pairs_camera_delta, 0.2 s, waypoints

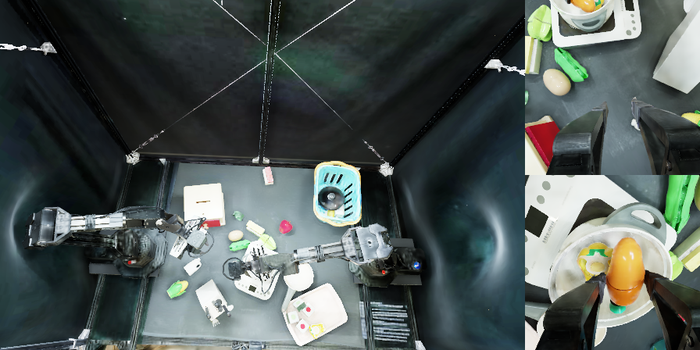R -10 326 1116, -10 26 96, -22 -95 23, 36. L -209 262 1064, 52 60 61, -45 80 -40, 24. Camera 1236, 5 -44 -90

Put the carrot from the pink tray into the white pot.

R: position x=+4 y=+1 z=+15 rotation rx=+0.2 ry=+1.0 rz=-0.1 grip=-11 | L: position x=+0 y=+0 z=+0 grip=-1
